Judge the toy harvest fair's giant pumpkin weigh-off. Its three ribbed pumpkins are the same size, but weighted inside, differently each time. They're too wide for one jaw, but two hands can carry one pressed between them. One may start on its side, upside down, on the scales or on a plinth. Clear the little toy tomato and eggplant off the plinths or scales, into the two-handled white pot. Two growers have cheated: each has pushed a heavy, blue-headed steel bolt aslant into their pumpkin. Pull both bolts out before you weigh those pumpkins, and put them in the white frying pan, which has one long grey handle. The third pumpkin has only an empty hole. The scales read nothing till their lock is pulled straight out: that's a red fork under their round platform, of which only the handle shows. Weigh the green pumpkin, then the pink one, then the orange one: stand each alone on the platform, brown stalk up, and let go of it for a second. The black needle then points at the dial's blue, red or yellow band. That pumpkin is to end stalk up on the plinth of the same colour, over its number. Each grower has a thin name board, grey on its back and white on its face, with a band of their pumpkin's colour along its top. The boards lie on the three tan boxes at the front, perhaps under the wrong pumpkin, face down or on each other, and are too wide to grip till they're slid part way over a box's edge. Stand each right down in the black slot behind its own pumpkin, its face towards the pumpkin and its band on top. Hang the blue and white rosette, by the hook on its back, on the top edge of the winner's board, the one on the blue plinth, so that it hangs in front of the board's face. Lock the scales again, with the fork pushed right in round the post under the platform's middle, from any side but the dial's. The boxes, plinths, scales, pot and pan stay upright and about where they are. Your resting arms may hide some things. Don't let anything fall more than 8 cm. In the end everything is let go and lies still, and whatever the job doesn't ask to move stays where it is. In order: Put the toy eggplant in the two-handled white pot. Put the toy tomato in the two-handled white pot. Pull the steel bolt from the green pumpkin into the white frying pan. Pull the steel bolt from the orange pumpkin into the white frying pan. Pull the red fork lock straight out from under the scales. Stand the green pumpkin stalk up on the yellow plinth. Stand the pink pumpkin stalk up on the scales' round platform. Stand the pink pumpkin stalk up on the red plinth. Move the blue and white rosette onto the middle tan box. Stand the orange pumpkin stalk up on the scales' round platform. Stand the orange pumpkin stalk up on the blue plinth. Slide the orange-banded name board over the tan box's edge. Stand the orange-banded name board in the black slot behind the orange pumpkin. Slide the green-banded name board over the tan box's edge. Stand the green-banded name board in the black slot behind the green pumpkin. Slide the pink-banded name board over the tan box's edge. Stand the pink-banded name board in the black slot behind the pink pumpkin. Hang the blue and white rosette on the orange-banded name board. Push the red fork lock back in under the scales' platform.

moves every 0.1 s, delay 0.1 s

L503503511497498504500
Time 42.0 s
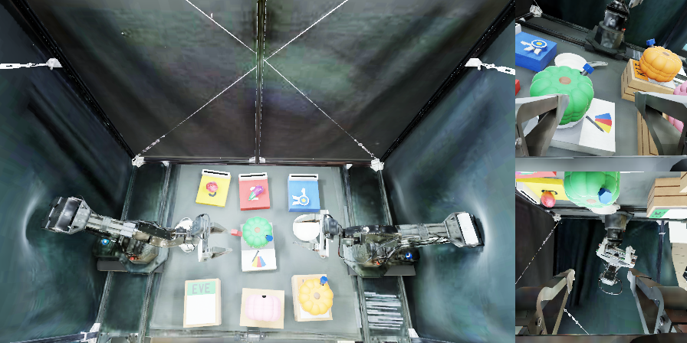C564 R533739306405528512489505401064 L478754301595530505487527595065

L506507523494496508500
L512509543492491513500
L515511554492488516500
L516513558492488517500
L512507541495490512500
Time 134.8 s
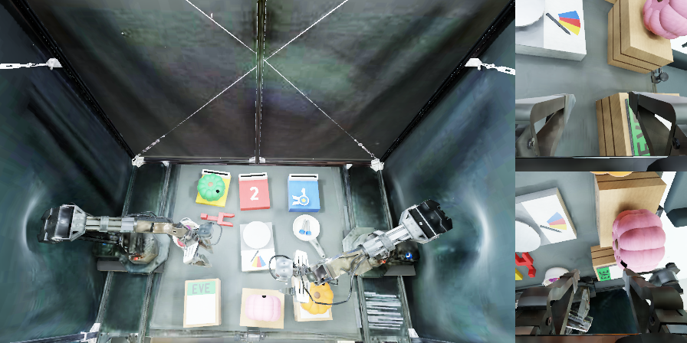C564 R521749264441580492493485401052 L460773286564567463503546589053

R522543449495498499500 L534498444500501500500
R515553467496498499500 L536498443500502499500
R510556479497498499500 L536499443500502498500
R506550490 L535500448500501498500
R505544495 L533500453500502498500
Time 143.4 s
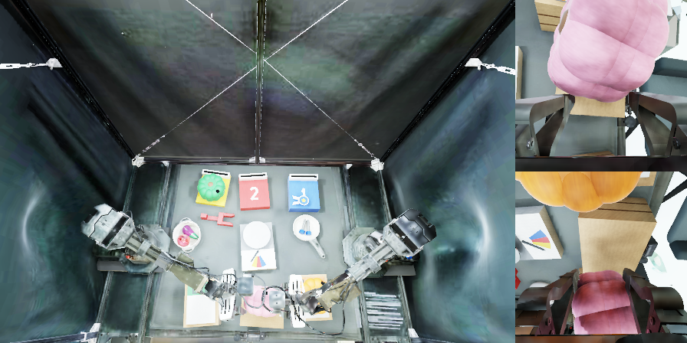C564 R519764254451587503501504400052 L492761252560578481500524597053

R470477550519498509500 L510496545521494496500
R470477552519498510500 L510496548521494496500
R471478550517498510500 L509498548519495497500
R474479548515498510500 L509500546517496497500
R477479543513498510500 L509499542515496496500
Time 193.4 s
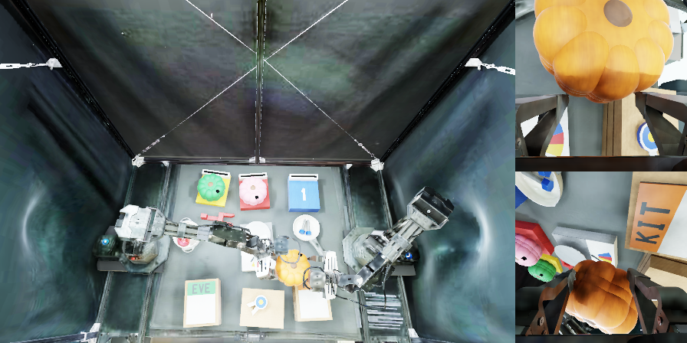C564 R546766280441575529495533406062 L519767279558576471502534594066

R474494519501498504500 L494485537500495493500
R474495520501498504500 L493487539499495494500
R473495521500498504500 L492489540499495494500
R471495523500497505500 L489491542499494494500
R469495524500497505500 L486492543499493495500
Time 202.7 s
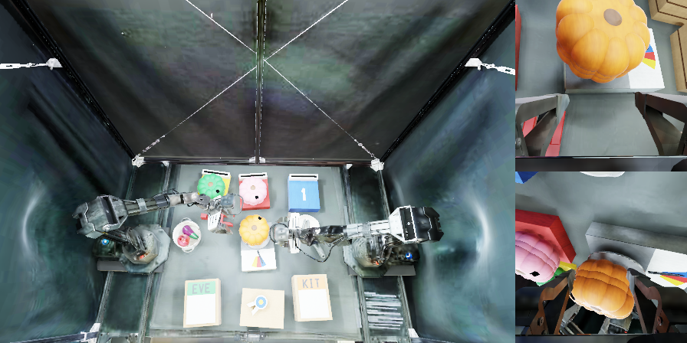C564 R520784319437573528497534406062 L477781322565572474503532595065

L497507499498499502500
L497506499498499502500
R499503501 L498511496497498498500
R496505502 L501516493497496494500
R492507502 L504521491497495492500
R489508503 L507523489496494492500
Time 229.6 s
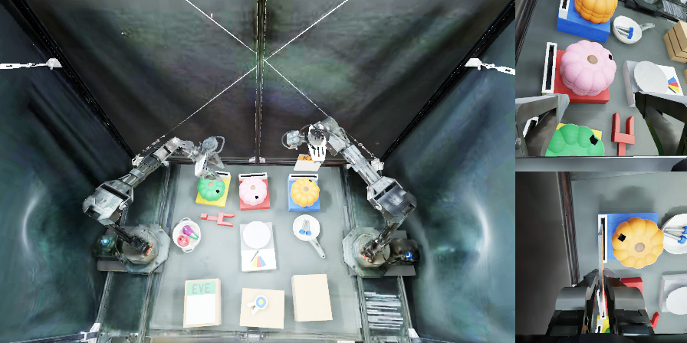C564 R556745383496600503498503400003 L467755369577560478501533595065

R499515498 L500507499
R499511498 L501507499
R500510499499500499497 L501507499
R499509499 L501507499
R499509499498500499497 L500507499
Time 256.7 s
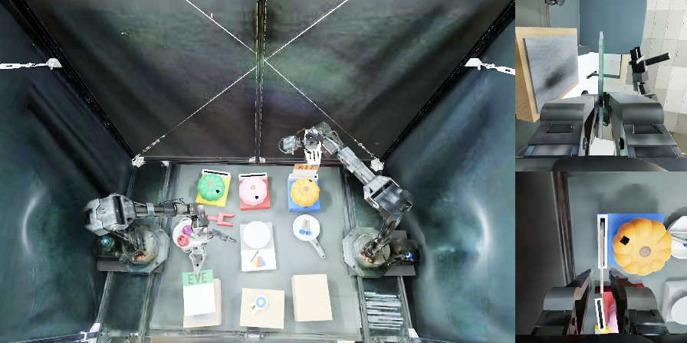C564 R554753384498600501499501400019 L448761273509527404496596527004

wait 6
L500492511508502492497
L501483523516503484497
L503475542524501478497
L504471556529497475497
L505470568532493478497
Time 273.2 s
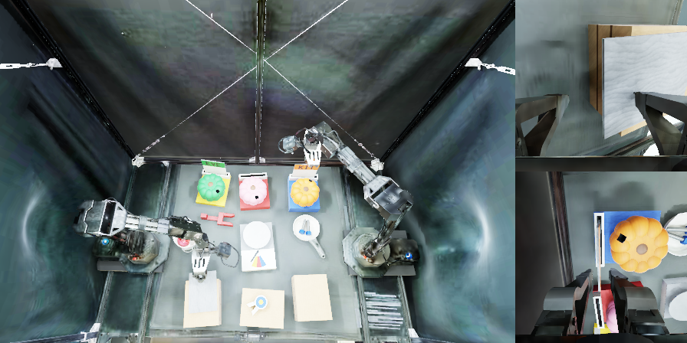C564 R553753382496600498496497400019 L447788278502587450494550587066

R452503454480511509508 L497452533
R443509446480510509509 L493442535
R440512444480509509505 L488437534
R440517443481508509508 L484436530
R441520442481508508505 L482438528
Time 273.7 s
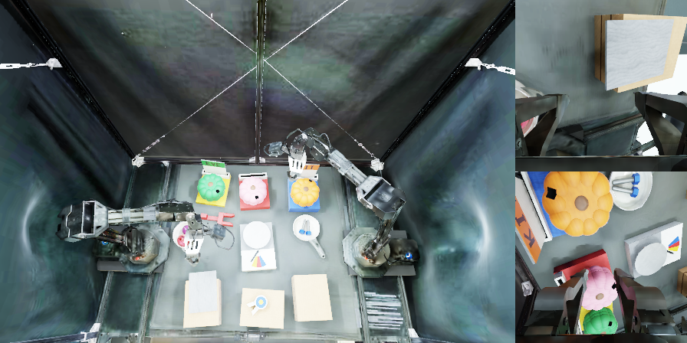C564 R532754363480594473481469407032 L442767290502587450494550587065

R442521441481509508507 L484444524
R443521441481509508505 L485449521
R443521442482509508505 L488459517
R443521442482509508500 L491466514
R443521441482509507500 L496479509
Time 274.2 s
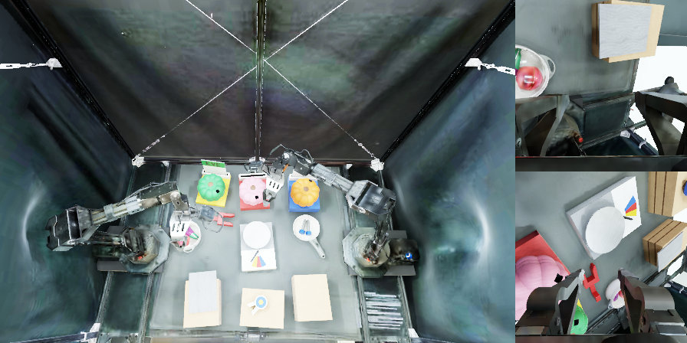C564 R507762339463580454474443422041 L435746299502587450493550586065

R444521442482509507500 L499489506
R444519441482509507500 L501494503
R444518442482510508500 L502495503
R445515443482510508500 L502496503
R446515445481510508500 L502496503
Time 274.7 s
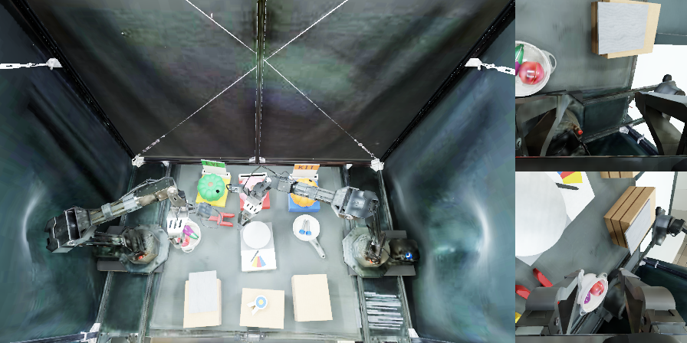C564 R481769316446561442472422444041 L434743300502587450493550587065

R449514447482509509500 L501497503
R451510450483509510500 L502497503
R457506457484509509500 L502496503
R462504463484509509500 L501497503
R472502470487507509500 L502497503
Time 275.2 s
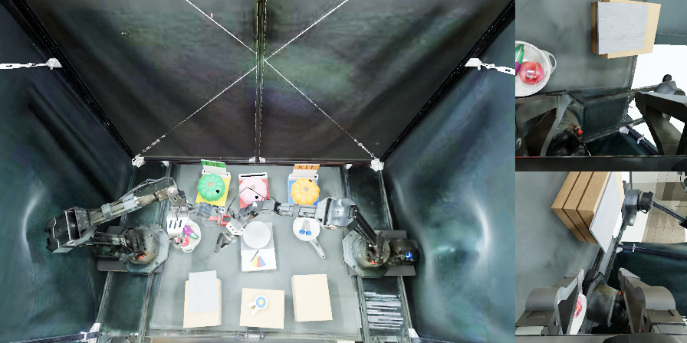C564 R461775295431537438477407471041 L434743300502587450493550587065

R480502474489506507500 L502496503
R489500479493503505500 L502497503
R495500483496501504500 L502497503
R499505489499500501500 L502497503
R502511493 L501497503
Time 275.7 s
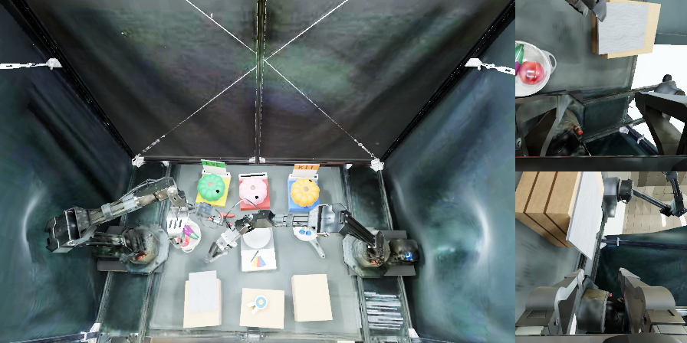C564 R454775287423523440483403484041 L434743300502587450493550587065

R503515495500499498500 L502496503
R503516495 L501497502
R503517495500499497500 L501497502
R503515495 L501498502
R503511495 L501498502
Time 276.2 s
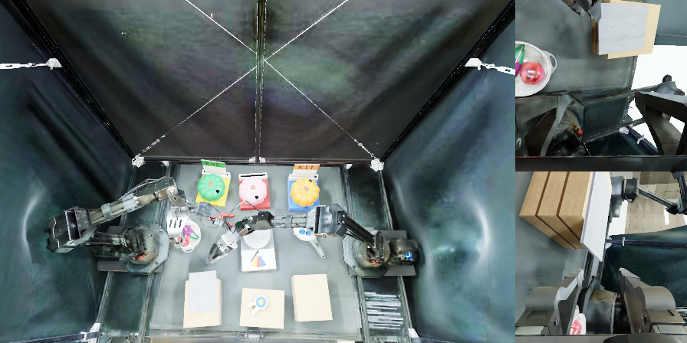C564 R454781287424525440480403485041 L434743300502587450493550587065

R503506495 L501498502
R502503495 L501498502
R502503495 L501498502
R502502495 L501498501
R502502496
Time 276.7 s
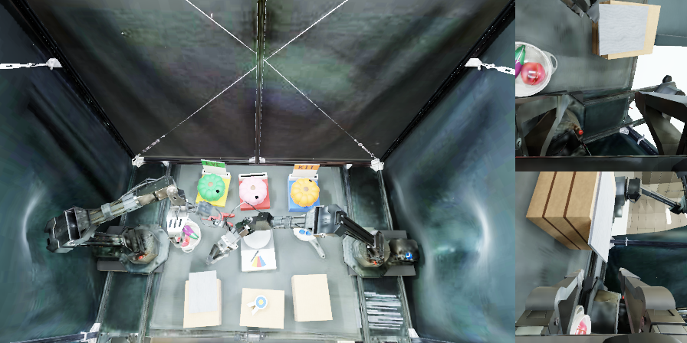C564 R454783287424526440479403485041 L434743300503587451493549587065

R502501496
R502501496
R502500495
R501500496
hold
hold
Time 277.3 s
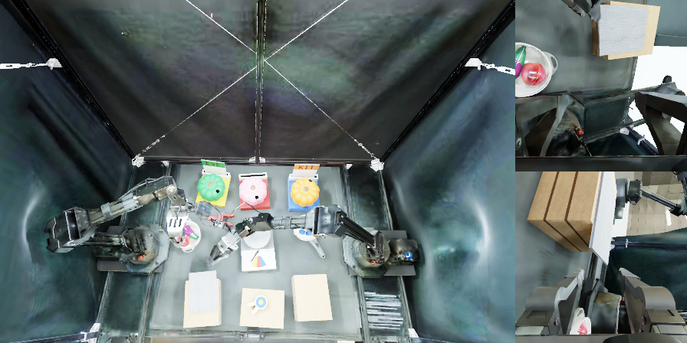C564 R454783286424526440480403485041 L435742301503587451494549587065

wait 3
R497501493
R494502486
R490503479500499500500
R488500476
R487500478
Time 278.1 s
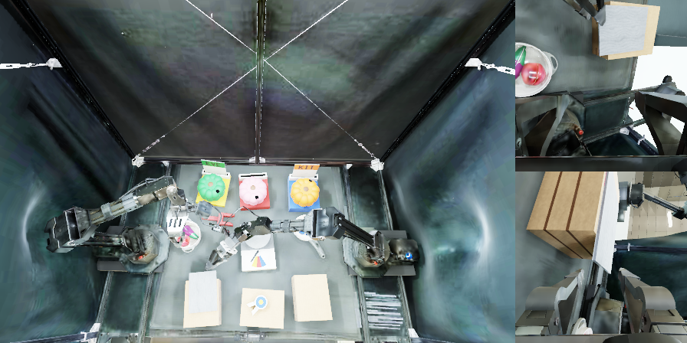C564 R453785281425526439479404484041 L435742301503587451494549587065

R487498481499500501500
R491498490499500500460
R494495497500500501460
R496496502500501501473
R496496503500501500492
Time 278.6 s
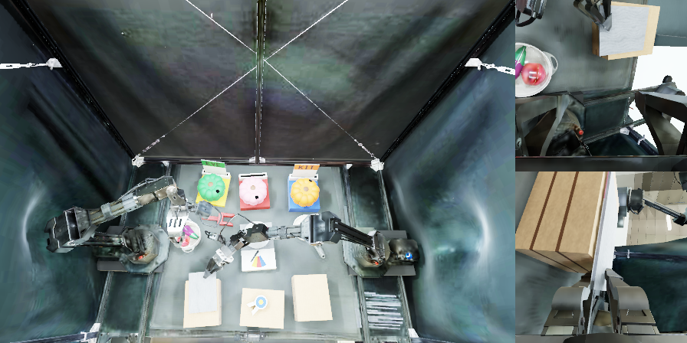C564 R450785274426526438480403484007 L435742301503587451494549587065

R497500504501501500494
R497499503501501500494
R497499503501501500494
R497484503
R497471503
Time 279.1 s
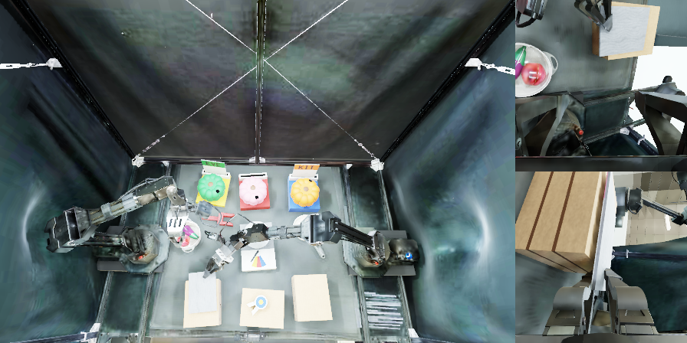C564 R450785274426526437479403485006 L435742301503587451494549587065

R497453503
R497439504
R497438504501500503495
R497440504501501504500
R497456504501501504500
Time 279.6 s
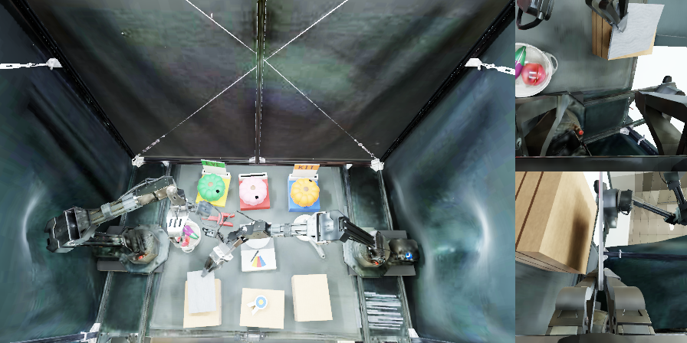C564 R450771274427528437476404484003 L435742301503587451494549587065

R496469504501501504500
R497479504500501503497
R497480504500501503497
R497481504500501503497
R497480504500501503497
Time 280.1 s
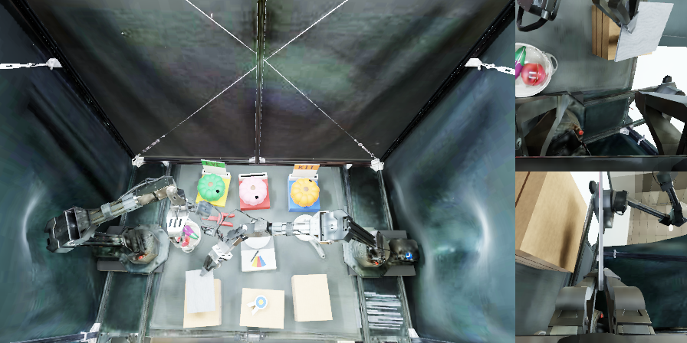C564 R450767274427528437477404483003 L435742301503587451494549587065

R496480504499501503497
R496480504499502503497
R497481504499502503497
R497482504500502503497
R497481504500501503497
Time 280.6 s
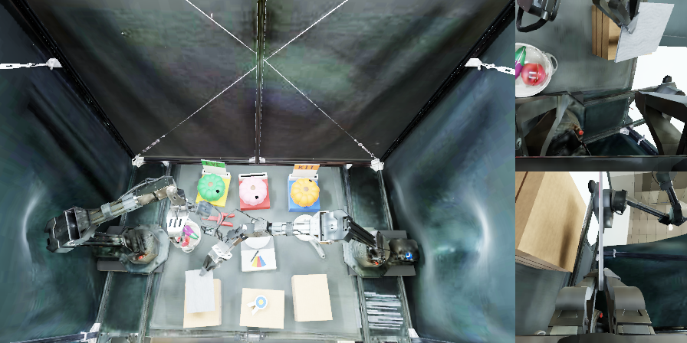C564 R450766274427528438477404484003 L435742301503587451494549587065

R498483503500501503497
R498482503500501503497
R498482503500501503497
R498482503500501503497
R498482503500501503497
R498482503500501503497
R498482503500501503497
R497481503500501503497
R498482503500501503497
R498482503499501503497
R497481503499501503497
R498482503500501503497
R498482504500501503497
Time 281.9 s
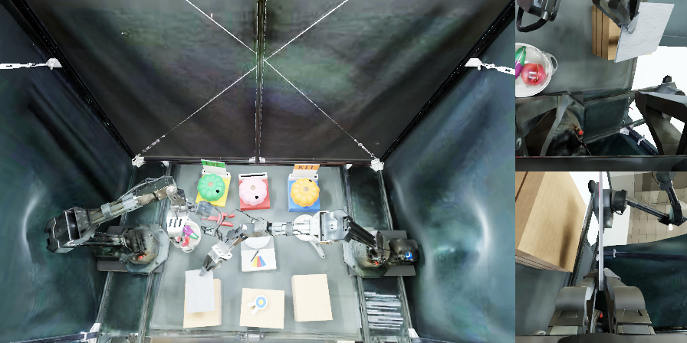C564 R450766274427528438477404484003 L435742301503587451494549587065

R498482504500501503497
R502476504508495509497 L501500519506495496500
R506469503516488515497 L501501537513490492500
R512463504524482521497 L502500553518486489500
R516463508528480523497 L502500558520484488500
R521466510530479524497 L501499552518486489500
R524470509531478525497 L501499544515488491500
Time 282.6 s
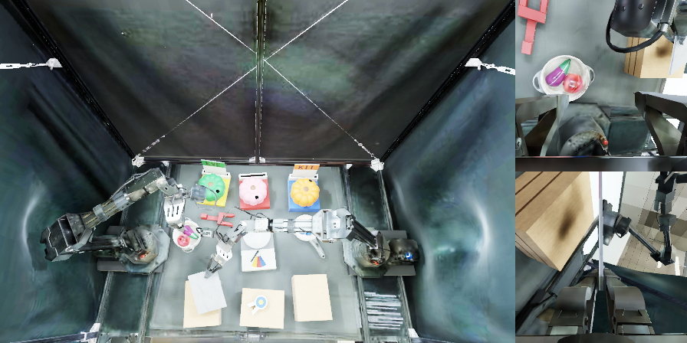C564 R456761272438534430505412453003 L435743317520594471485532594065

R526473508530477525497 L500500526509493495500
R527474508530478524497 L499502512504496498500
R528477508530478523497 L499502503
R529479508531478523497 L499502502
R530483507531478523497 L499503502
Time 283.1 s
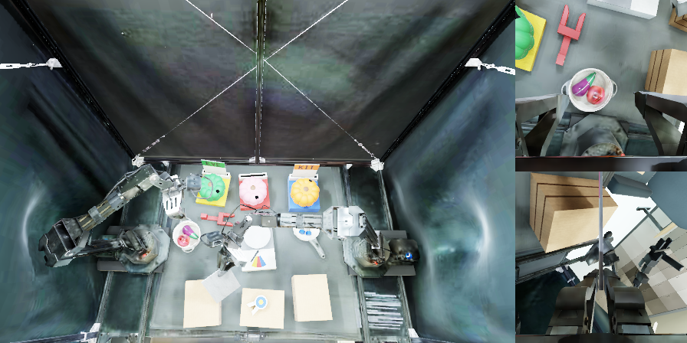C564 R468755273451548427554452431003 L436742326528594483480524595065

R531485506530478523497 L499503502
R531486503530478522497 L499502502
R530487501530478521497 L499503501
R530488499530478521497 L499503501
R529489501530479522497 L499502502
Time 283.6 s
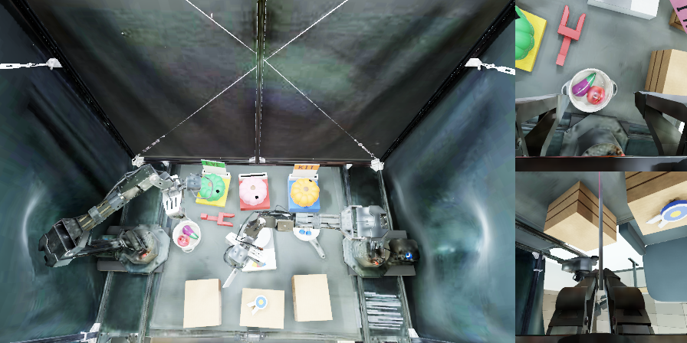C564 R482752274457566438585507448003 L436742326529594483480523595065

R526492502530479522497 L498502501
R522493502529479521497 L498503501
R517495502526481519497 L498502501
R513497503524484517497 L498502501
R506497502514491511497 L499502502
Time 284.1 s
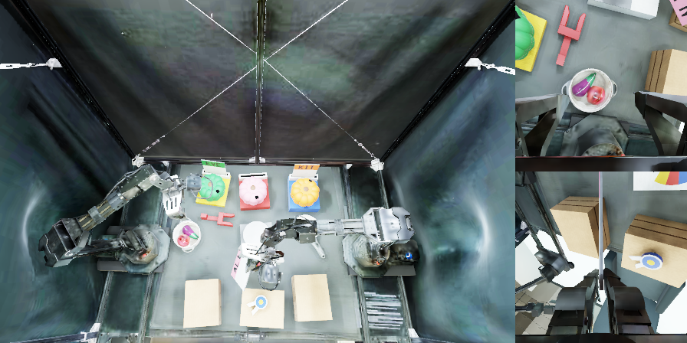C564 R493750274454576455587549494003 L436742326529594483480523595065

R501498501505498505497 L498502502
R499498502 L499502501
R498499502 L498502501
R498498501 L499502501
R498497501 L499502501
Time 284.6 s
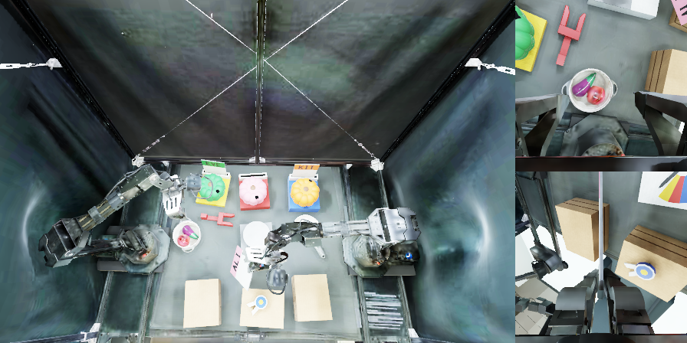C564 R494750274452577458584555504003 L436742326529594483480523595065

R498497501 L499502501
R498497501 L499502501
R498497501 L498502501
R498497501 L498502501
R499499501 L499502501
L499502501
L499502501
L499502501
L499502501
L498502501
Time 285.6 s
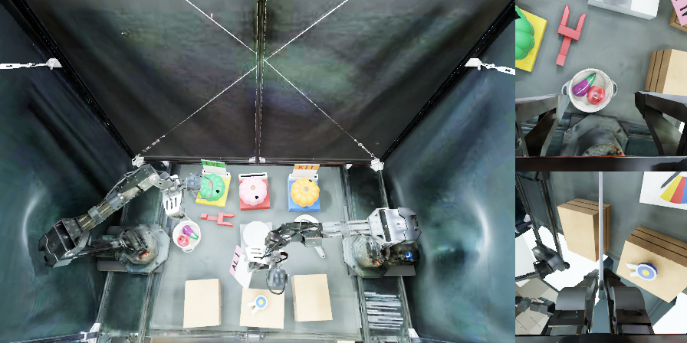C564 R494750274451577459583555503003 L436742326529594483480523595065

L498502501
L499502501
L498502501
L499502501
L499502501
L499502501
L498502501
L499502501
L498502501
R500496508510501503497 L509495503497503492495
R499491516520502505497 L519488505494508483495
R499485523531502508497 L531480508490511473491
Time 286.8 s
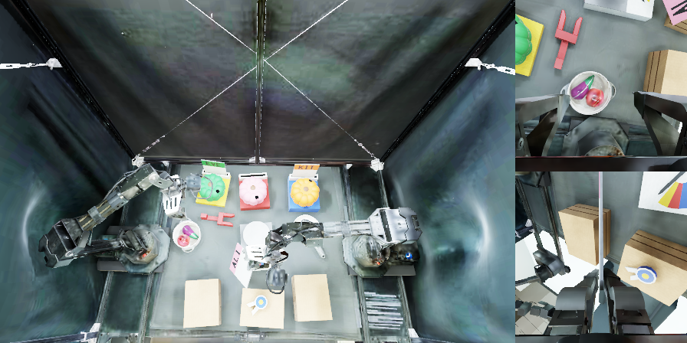C564 R494750277449579465583556504003 L437741326533592480485526595062

R499481526537501510497 L539474509488513468493
R497475529541501512497 L544470509487515465490
R496474532542502513497 L544467508486516464493
R496475533543502513497 L544466508486516463489
R498476534545502512497 L543465507486517463492
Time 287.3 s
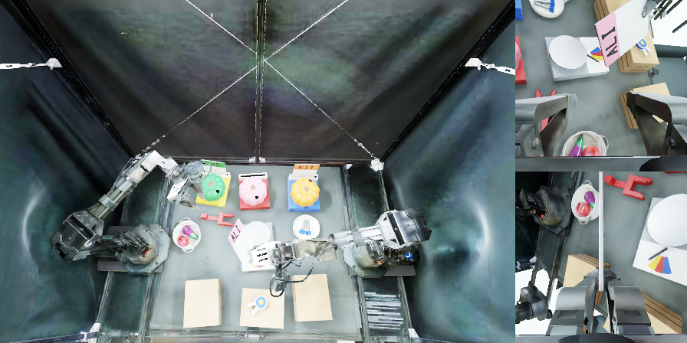C564 R494743290438578512577556531003 L454731329563562453526540588047

R498476533545502511497 L541465507486516464490
R498475533545502511497 L538464507486516465493
R498477529541502509497 L531468506488514470492
R498480525537501508497 L526472503491513475495
R498488514524500504497 L516483501494508485500
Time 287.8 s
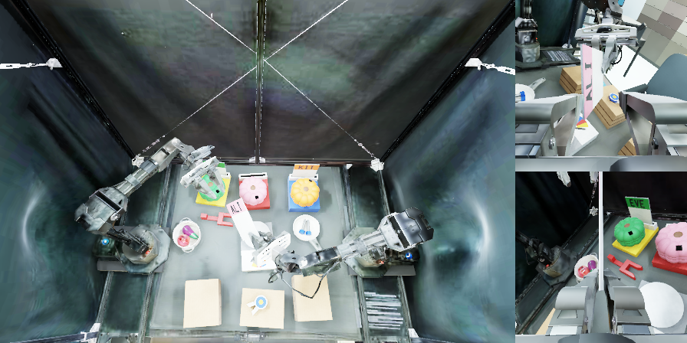C564 R495734305430546555572540557003 L471719332568517429564533569033

R496496504513499501497 L508492501496504493500
R497499498506499500497 L504498502498501498500
R497501497504499500497 L502500502498500499500
R497502496504499499497 L502501502498500500500
R497502497504499499497 L502502502
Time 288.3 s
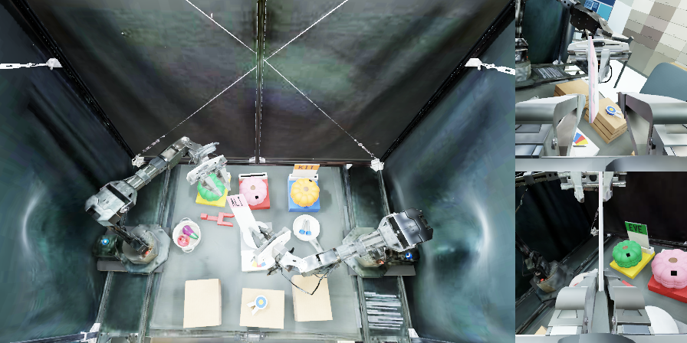C564 R495731308430536561571535561003 L475718333565508425570532564031

R497501497504499499497
R497502496503498499497 L500497499
R497501496503498499497 L500496499
R497502496503499499497 L500496499
R497500497503499499497 L500496499
R497500497503499499497 L499495498
R497500496503499499497 L499495498
R497500496503499499497 L500495498
R496500496503498499497 L500496498
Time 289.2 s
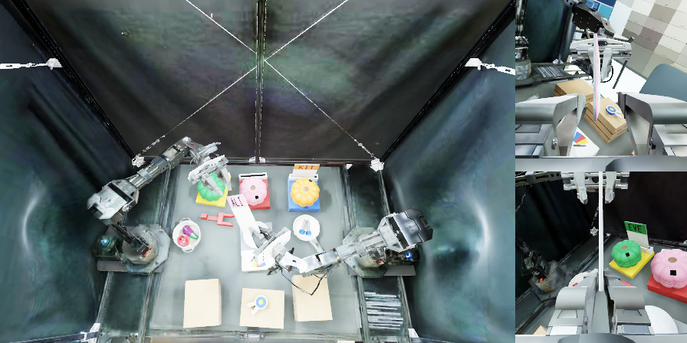C564 R495732308430536561571535561003 L475719334565507425570533564031

R496500497504498499497 L499496499
R497500496503498499497 L499495499
R497499497504499500497 L499495499
R497499498504499500497 L499495498
R497500497503499499497 L499495498
R497501496503499499497 L499495498
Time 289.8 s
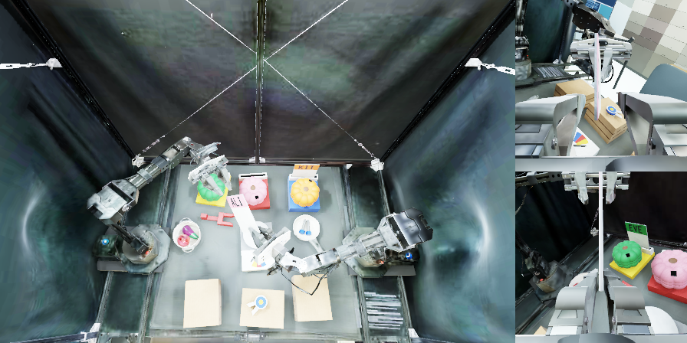C564 R495731308430536561571535561003 L475719334565507425570533564031

R497501497503499499497 L499496499
R497500497503499499497 L499495498
R497500497503499499497 L499496498
R496500497504498499497 L499495498
R496499496504498499497 L499496498
R496500496503498499497 L499495499
R497500497503499499497 L499496498
R497500496503499499497 L499495498
R497499496504499499497 L499495498
R496499496504498500497 L499496498
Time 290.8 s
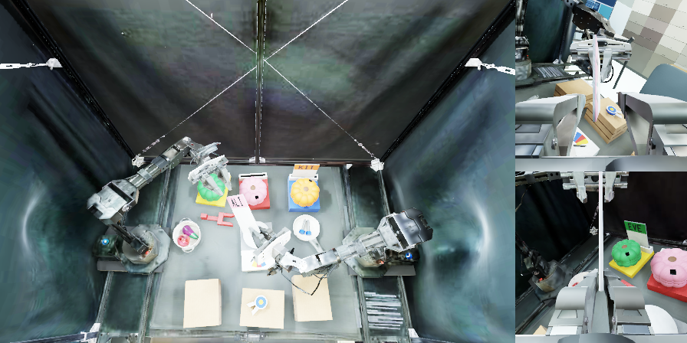C564 R495732308430536561571535561003 L475719334565507425570533564031

R496499496504498500497 L499496498
R496500496503498499497 L499495498
R497501497503499499497 L500496498
R497501497503499499497 L499496498
R497500497503499499497 L499496499
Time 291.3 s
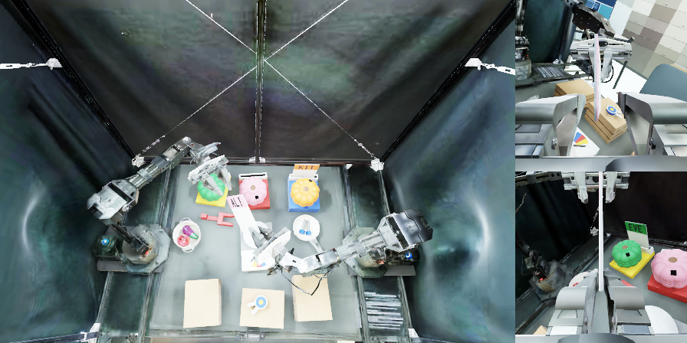C564 R495732308430536561571535561003 L475719334565507425570533564031

R497500497503499499497 L499495499
R497500497503499499497 L505497493
R496500497504498499497 L510498489499501499500
R496500497503498499497 L514499485
R497500497503499499497 L514500485
R497500497503499499497 L512501488498500499500
R497499497504499499497 L509502491
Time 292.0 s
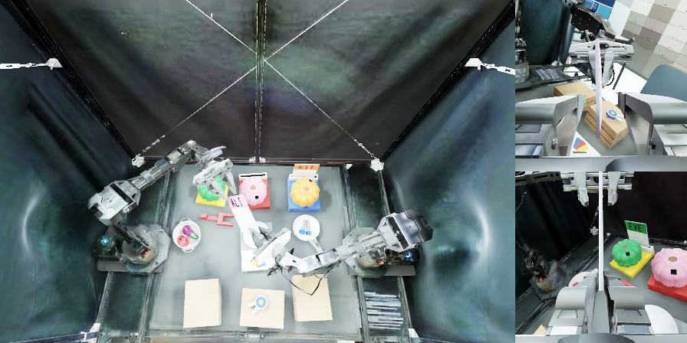C564 R495732308430536561571535561003 L480719330565507424570533563031

R497499497504499500497 L507502493
R496499497504498500497 L506501493
R496500497503498499497 L505501493
R497501497503499499497 L505501493498501500500
R497500497503499499497 L505501493
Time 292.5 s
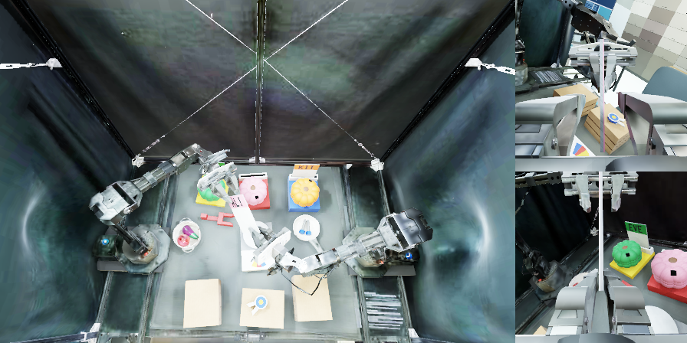C564 R495732308430536561571535561003 L483720328565506424571533563031

R497500497503499499497 L503500495499501500469
R497500497504499499497 L501499497499500500469
R497500497503499499497 L500498498499500499483
R496500497504498499497 L500498498
R496499496504498499497 L500498499
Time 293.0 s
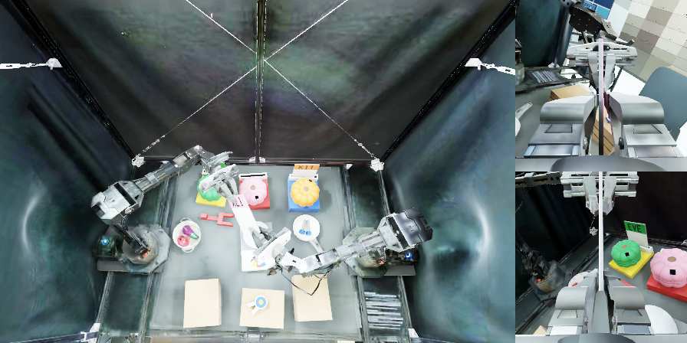C564 R495732308430536562571535561003 L485721326564505423571534562004

R496499497504498499497 L500498499
R496499497504498499497 L500498499
R496500497504498499497
R496499497503498500497
R496500497503498499497
R496500497504498499497
R496499497504498499497
R496499497504498499497
R497499498504499500497
R496499498504499499497
R496500497504498499497
R496499497503498499497
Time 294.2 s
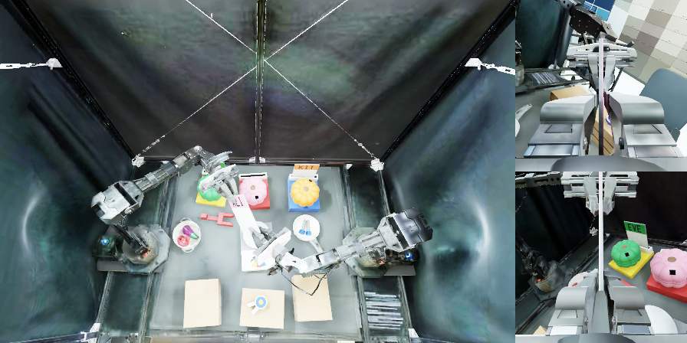C564 R495732308430536562571534561003 L485720326564504423571534562004

R496499497503498499497
R496500497503498499497
R496500497503498499497
R496500497503498499497
R496500497503498500497
R496500497503499500497
R496499497503499499521
R496500497503499499521
R496500497503498499515
R496499497503498500500 L498501501
R506495490503499500500 L499501501
R517490481504499499500 L498501501
